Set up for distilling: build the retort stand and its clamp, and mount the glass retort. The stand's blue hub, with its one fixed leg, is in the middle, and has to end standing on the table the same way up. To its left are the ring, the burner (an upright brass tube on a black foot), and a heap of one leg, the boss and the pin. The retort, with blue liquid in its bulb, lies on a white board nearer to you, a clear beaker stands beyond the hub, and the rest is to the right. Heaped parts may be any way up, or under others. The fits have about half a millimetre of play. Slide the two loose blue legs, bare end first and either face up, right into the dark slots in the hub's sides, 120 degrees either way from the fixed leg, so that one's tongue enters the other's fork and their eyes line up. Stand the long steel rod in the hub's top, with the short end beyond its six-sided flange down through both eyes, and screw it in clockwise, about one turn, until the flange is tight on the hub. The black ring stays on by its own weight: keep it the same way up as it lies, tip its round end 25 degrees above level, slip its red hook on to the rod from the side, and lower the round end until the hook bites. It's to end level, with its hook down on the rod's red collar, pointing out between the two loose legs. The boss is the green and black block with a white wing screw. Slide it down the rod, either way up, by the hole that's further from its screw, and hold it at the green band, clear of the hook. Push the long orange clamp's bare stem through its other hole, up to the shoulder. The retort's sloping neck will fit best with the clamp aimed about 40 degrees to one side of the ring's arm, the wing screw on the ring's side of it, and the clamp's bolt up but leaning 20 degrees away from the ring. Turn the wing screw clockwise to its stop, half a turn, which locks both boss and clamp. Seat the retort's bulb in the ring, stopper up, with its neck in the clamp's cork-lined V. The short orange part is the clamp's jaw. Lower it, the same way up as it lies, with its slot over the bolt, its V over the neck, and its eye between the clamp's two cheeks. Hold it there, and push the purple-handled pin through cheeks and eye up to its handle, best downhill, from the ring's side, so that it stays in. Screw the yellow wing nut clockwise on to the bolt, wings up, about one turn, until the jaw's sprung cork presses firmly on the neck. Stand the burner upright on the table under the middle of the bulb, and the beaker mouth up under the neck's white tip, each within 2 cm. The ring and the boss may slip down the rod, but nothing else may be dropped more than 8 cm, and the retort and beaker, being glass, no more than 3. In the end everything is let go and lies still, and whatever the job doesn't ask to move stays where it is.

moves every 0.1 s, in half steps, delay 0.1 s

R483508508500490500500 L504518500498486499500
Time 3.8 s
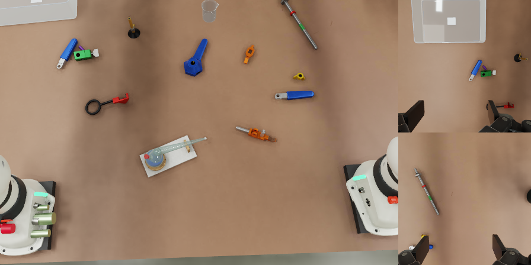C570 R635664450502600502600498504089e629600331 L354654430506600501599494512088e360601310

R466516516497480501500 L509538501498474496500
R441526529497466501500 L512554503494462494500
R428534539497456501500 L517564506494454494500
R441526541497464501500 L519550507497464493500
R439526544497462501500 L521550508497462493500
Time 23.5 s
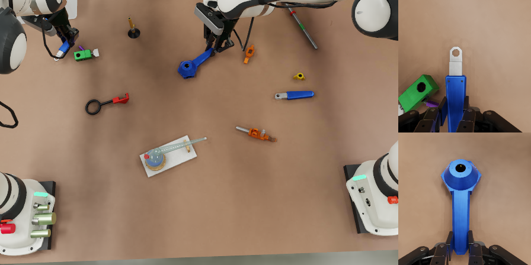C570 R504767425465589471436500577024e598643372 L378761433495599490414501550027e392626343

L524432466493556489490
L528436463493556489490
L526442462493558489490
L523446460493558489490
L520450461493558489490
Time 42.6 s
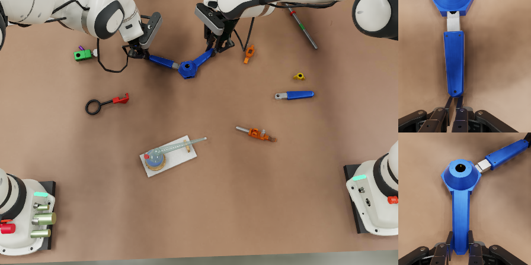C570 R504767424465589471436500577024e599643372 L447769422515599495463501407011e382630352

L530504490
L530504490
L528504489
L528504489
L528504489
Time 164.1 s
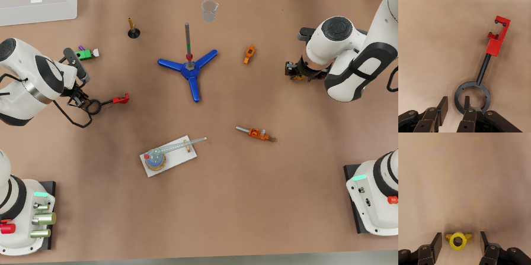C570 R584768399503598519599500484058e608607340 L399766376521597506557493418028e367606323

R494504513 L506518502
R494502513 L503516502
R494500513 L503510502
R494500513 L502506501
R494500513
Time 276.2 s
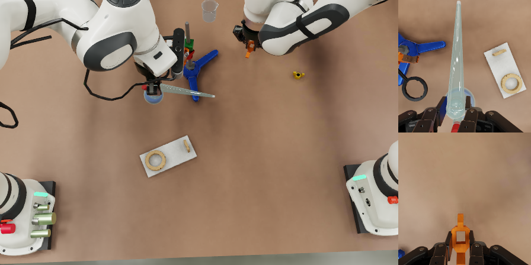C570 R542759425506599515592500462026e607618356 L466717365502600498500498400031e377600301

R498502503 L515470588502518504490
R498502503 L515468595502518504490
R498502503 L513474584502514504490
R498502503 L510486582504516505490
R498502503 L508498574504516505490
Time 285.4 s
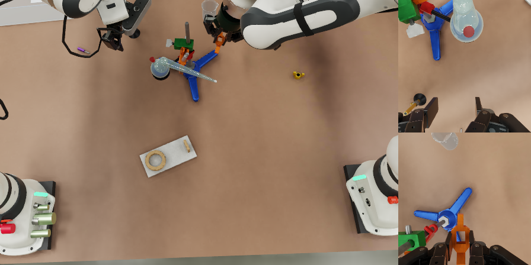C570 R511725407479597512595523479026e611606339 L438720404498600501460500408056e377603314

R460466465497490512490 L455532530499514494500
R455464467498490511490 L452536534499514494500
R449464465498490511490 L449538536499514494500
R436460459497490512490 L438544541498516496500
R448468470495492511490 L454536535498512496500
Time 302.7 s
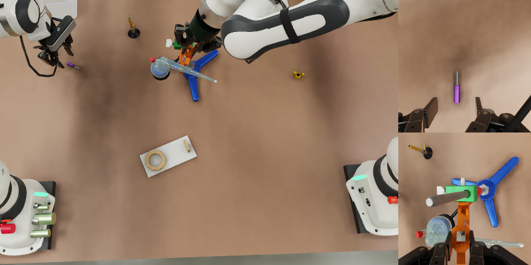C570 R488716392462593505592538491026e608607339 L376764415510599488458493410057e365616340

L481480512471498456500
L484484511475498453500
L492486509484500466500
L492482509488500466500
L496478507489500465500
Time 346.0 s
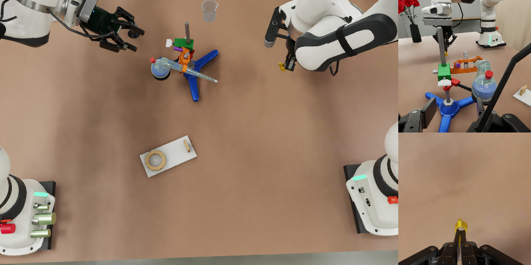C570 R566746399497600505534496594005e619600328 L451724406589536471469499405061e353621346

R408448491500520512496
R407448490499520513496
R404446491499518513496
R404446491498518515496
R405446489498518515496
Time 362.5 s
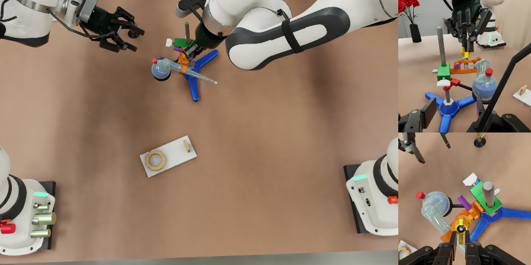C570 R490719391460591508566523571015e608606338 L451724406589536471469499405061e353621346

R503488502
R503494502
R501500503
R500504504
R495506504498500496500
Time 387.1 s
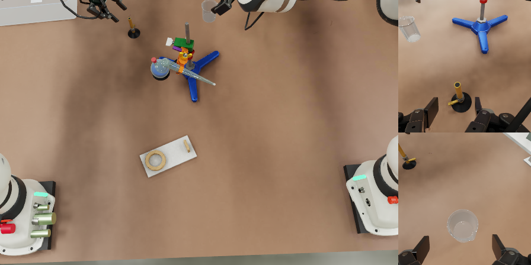C570 R511746464446580526543500590089e608635371 L426749452563572472459500409056e359650366

R504502498
hold
hold
hold
hold
R490506505 L509508496498500499485
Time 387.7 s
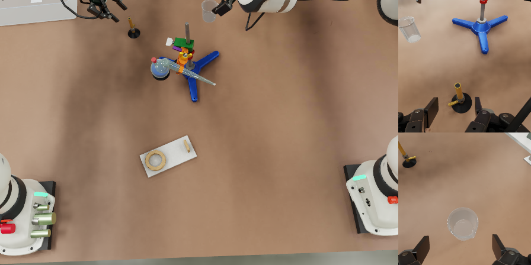C570 R512746463447581526543499590089e608635371 L427749452563572472459501409056e360650366

R481514512 L519514493498500499485
R472520518 L526520488498500499488
R463524524 L532526487
R457528530 L525528490
R455534533 L519530493
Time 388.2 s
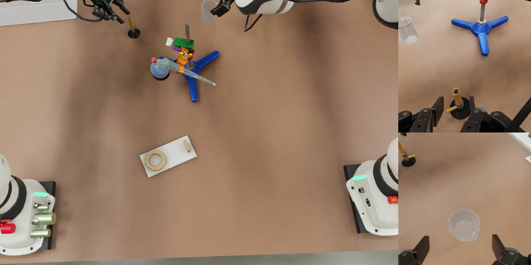C570 R510747463448581526543498590089e605636371 L430751450563572471458500409040e361650366

R461538532 L512530496
R466542531 L510532499
R473542528 L510530499
R477540525 L510528499
R479534522 L511524502
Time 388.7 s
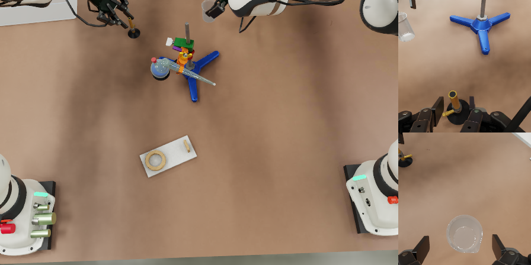C570 R506751465448581526543498590089e602640372 L432755449563572471459500409040e361652366

R479532522 L508516503
R480530520 L505510503
R480532520 L504506505
R483526520 L504504505
R483522520 L504504505
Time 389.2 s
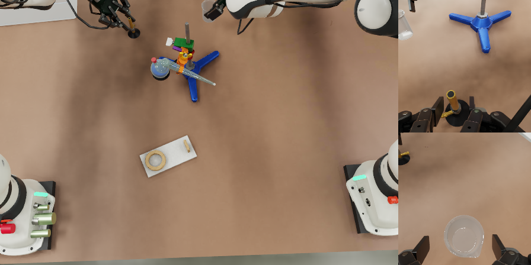C570 R505755466448581526543499590089e601644373 L433758448563572471459500409040e362653367

R485518519 L504504505
R487516517 L504504505
R488514516 L502504504501500498460
R488514516 L501502506500500500460
R489514514 L501500506500500500463
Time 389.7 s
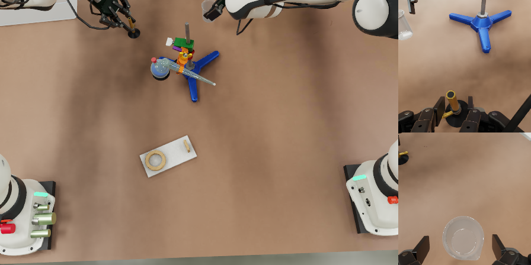C570 R504756466448581526543499590089e600645374 L433758448564572471459500409032e362653367

R490510512 L501498506500500500473
R493504507 L501498503500500500484
R495498504 L500498500500500500489
R497494501 L500500500500500500489
R499494497 L498500499500500500489
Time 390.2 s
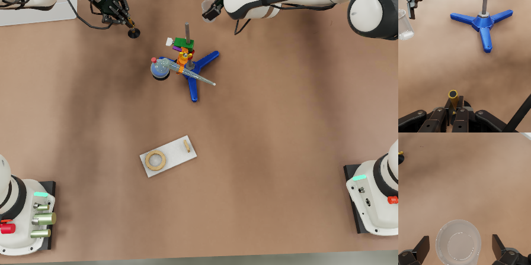C570 R503758469447581526543500590089e600649375 L433758449564572471459501409011e362654367

R500494496
R502498494
R503498495
R505498496
R505498496498500499460
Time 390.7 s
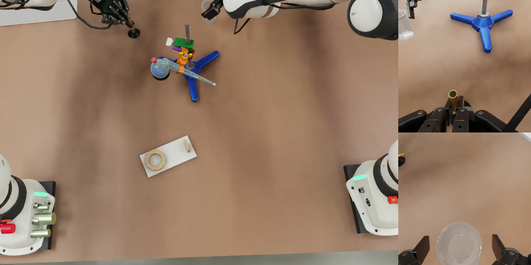C570 R502758469447581526543500590089e600649375 L433758449564572471459501409011e362654367

R505498496498500499460
R505498496500500500460
R506498499500500500460
R504498498500500500460
R504498498501500498460
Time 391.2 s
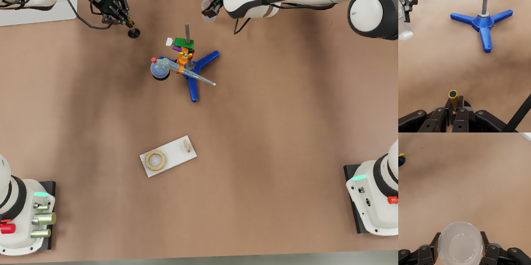C570 R502758469447581526543500590059e600649375 L433758449564572471459501409011e362654367

R503498495501500498460
R503498495501498498460
R502498497
R502498497
hold
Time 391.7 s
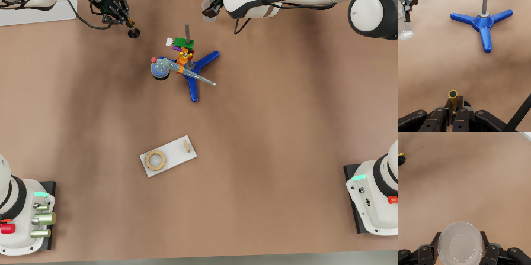C570 R503758468447581525543500590058e600648375 L433758449564572471459501409011e362654367

hold
hold
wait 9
R499480502 L501482498
R499460502 L501464498
R504446483499490497490 L509450478500510500490
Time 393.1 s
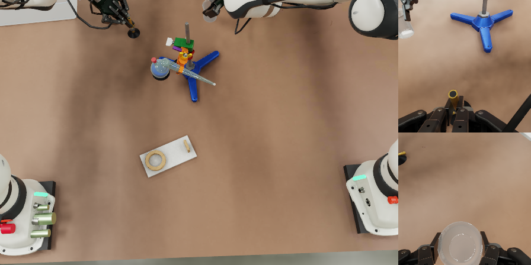C570 R503757468447581526542499591058e600647374 L433758449564572472459501409011e362653367

R507440462497480493490 L520438458499520502490
R515448436495470490490 L529448428497526501490
R521458419495466490490 L532466409498530503490
R524468413495466490490 L532482402498530506490
R527476408495466490490 L530494396498532506490
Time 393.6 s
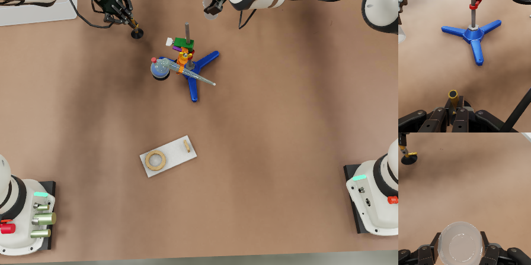C570 R504748462448583519530497595058e603639372 L439752442562570466450502413011e363649366

R527478406496464491490 L529498395498534506490
R525480409495466492490 L526498400498532506490
R524480411496464495490 L526498400498532506490
R522482412496464495490 L526496400498532506490
R521484419498466496490 L525496405500532507490
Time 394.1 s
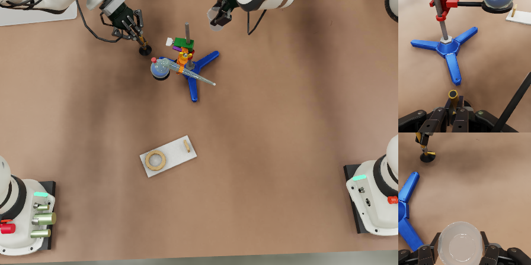C570 R507745446450586506508498600058e609631369 L447755426555570455435502424011e367645364

R522486421498464496490 L526494403501532506490
R519488422497464498490 L528494404501534506490
R518490426497464498490 L526494407501532506490
R517492428497464501490 L529496409500526507490
R517496425496464502490 L531496411500520507490
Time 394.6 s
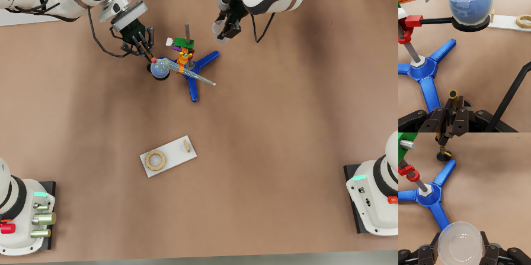C570 R511746431453588493486500599058e614626366 L455756409546570446423502436011e371643362

R513496430498466503490 L528496418501516506490
R514502426497462505490 L528498426504510505490
R515506420496458507490 L530498431506506506490
R512502436497466508490 L522496447506504506490
R510504435497466508490 L519492455504502505490
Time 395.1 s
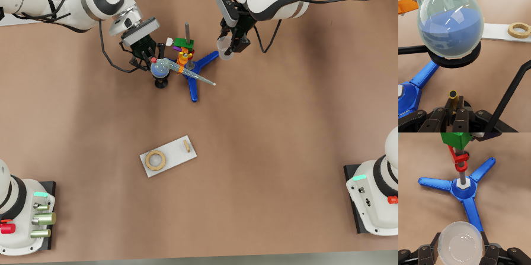C570 R515749416455587479463503593058e619624366 L462758395541570442418501443011e374640360

R508508432498466511490 L518490464
R506508435498468511490 L517488470
R498510428496466514490 L512488481
R493512425495462516490 L506488490
R486508439495468516490 L505488496
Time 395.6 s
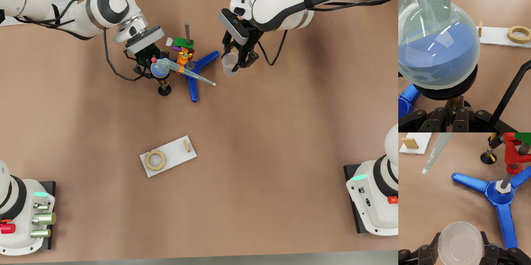C570 R519753402459586469443503582058e622624366 L465759389540570441417501444011e375638358

R470508439495474516490 L504488498
R459506438495478516490 L503488499
R453502444496482514490 L503488499
R445498453497490512490 L501492498
R440496467500496512490
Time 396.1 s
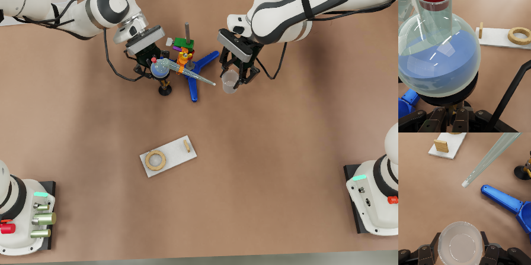C570 R518756387462583459430503572058e623626367 L465757388540571442417501444011e376636357

R437496476501500510490
R439494485501502510490 L497504501
R445492493499504509490 L498504503
R449492498500506507490 L499504502
R452492500498506506490
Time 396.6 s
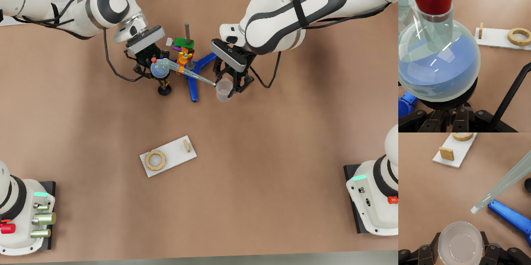C570 R513757380462583458428502569058e620626368 L465757388540572443418500443011e376635357

R452492500498506506490
R452492500498506506490
R452492500500508507490
R453494503500508507490
R458494506497508508490e499522516
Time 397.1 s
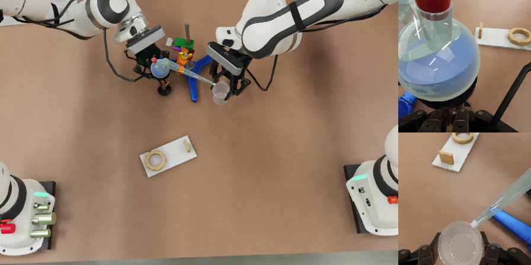C570 R510757378462583458427501569058e619626368 L465757388540572443418500443011e376635357

R463492510497506508490
R465492514497506508490
R465490514498506506490
R466490516498506506490
R466490516498506506490
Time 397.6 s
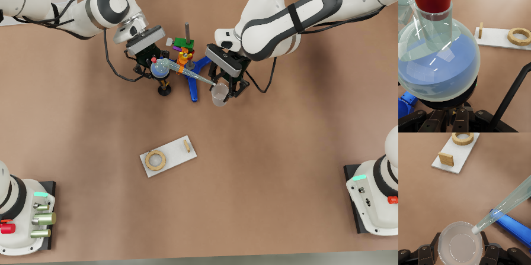C570 R510757377462582458428501569058e618627368 L465757388540572443418500443011e376635357

R467490515498506506490
R475492510498504506490
R484496506
R493498503
hold
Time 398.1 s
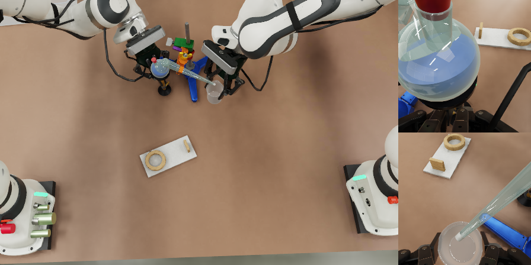C570 R505756379458581459429500571058e618629369 L465757388540572443418500443011e376635357

hold
R506498499
R506498499
R506500499 L502498504
R504500498 L502498504
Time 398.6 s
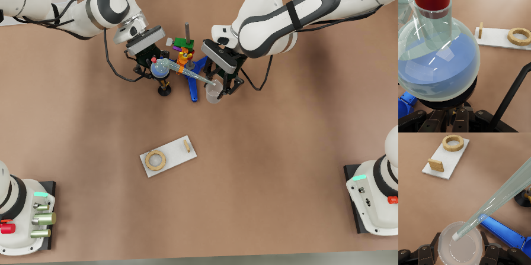C570 R505756379458581459430499571058e618629370 L465757388540572443418500443011e376635357

R505500496
R505500496
R505500496
R505502496
R506504499 L499504497
R506508499 L499506497
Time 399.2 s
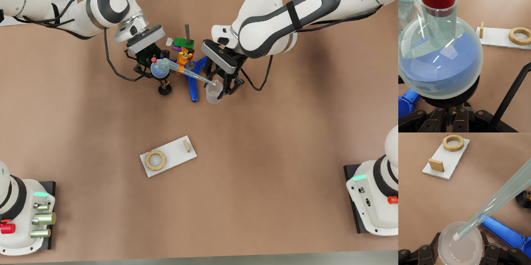C570 R505756379458581459430499571058e618629370 L465757389540572443418500443011e376636357

R504510500 L499510497
R503512502 L500510500
R502512504 L499508502
R502510504 L499506502
R502510504 L499504502
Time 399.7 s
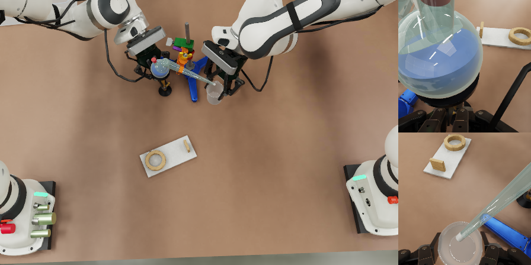C570 R506757378458581458429500571058e618629370 L465758388540571442418500443011e376636357

R500510504
R500508504
R498506503
R494504501
R496502500
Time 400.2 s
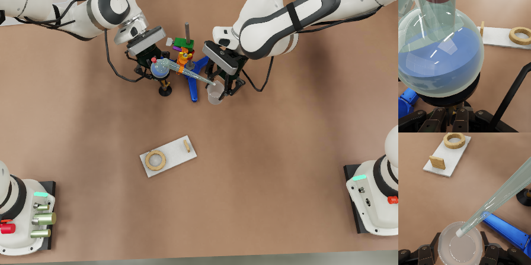C570 R506758379458581459430500571058e618630370 L465758388540571442418500443011e376637358

R496500500
hold
hold
hold
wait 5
R500500500500500500518 L500500500500500500518
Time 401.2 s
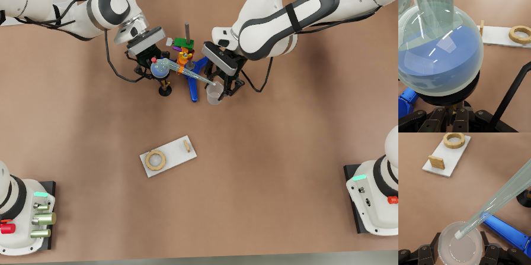C570 R506758379458581459429499571058e618630370 L465759389540571443418500443011e376637358

R500500500500500500518 L500500500500500500518
R500500500498500499518 L500500500500498500517
R500500500498500499511 L500500500500498500508
hold
hold
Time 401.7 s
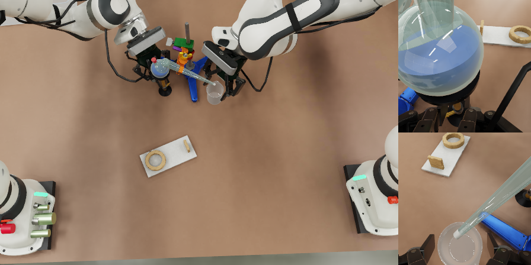C570 R505758379458581459430499571076e618630370 L465759389540572443418500443029e376637358

hold
hold
hold
hold
hold
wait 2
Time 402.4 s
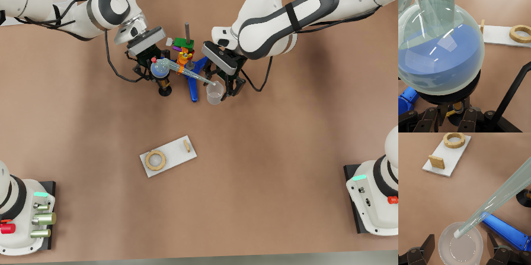C570 R506758379459581459429500571076e618630370 L465759389540572443418500443029e376637358

hold
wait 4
R515498514 L487498517
R528498527 L474498533
R549490546500502500513 L460490555500502500540
R564482560502500501513 L452480572500502500540
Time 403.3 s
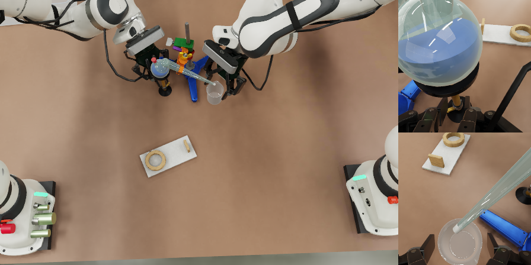C570 R507758381459581459430501571078e619630370 L464759391541572444419500441031e376637358

R565478558502498501510 L452476569498506499540
R566454553 L454458565498508499540
R560432548 L457442560498510499537
R550422537504496500500 L463438550497510501528
R546422529504496500500 L467440541497510501519
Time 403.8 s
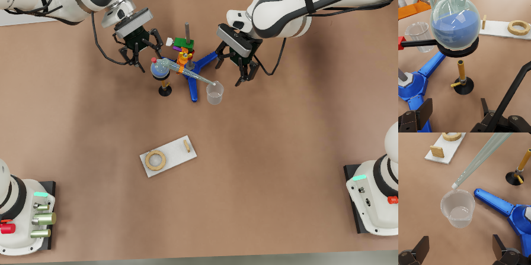C570 R517753392457580458431501572089e626629370 L456752403543572445420501440075e372637358

R534444514506496499500 L475458524498508503509
R523466501506496499500 L481478512498508503500
R516482494 L485492502498506503500
R512490489 L487498499497506505500
R514494490 L488498497497506505500
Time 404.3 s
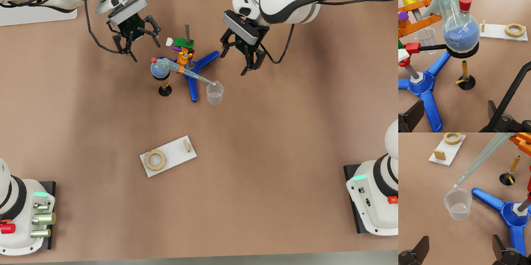C570 R520746396458581459431500572089e629625367 L454746407543572445420503441089e371636358

R514494490 L488498497497506505500
R514494492 L490498501498504503500
R513494494 L495500504
R509496496
R506498499
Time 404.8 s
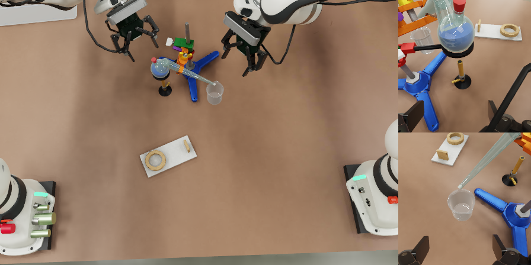C570 R521745395458581459430500571089e630623366 L452746407540572444418500443089e371636358

L504504500
L504504500
R496502502 L504504500
R495502504 L504502500
R495502504
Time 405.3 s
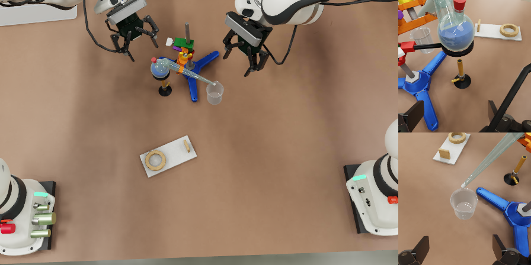C570 R522745394459582459430500571089e630622365 L452746407540572443418500442089e371637358

R496502502
R494502501
R494502501
R494502501
R494502501
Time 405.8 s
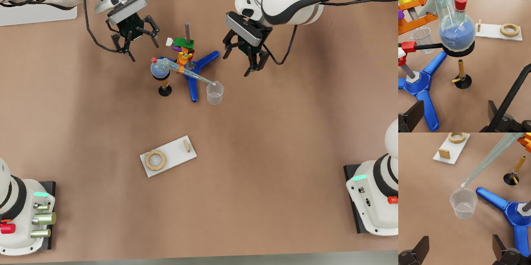C570 R522745394459582460430500571089e630622365 L452746407540572443418500443089e371637359

R494502501
R496502500
R496502500
hold
hold
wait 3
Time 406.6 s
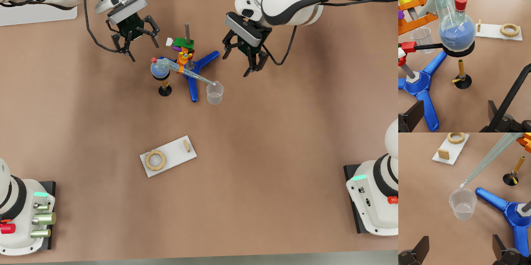C570 R522745394458581460430499571089e630622365 L452746407540572443418500443089e371637359

hold
hold
hold
hold
hold
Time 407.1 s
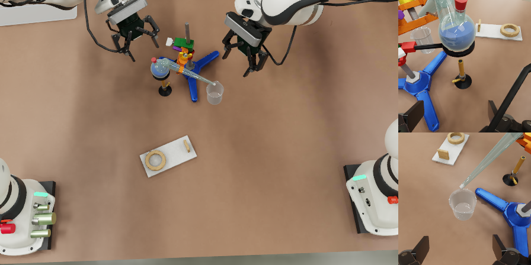C570 R522745394458581460430499571089e630622365 L452746407540572443418500443089e371637359

hold
hold
hold
hold
hold
